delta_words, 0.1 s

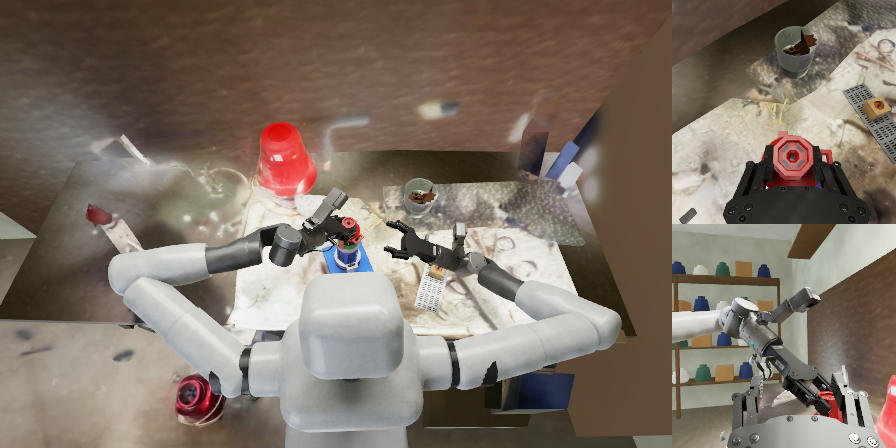R 135 818 457, -90 -42 14, 16 0 99, 68. L 29 877 530, 58 57 57, 70 -1 -71, 36. Camera 1135, -1 86 52, 100 1 0

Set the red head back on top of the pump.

R right 0 open 1 L down 7 near 1 tipaway 0 close 36
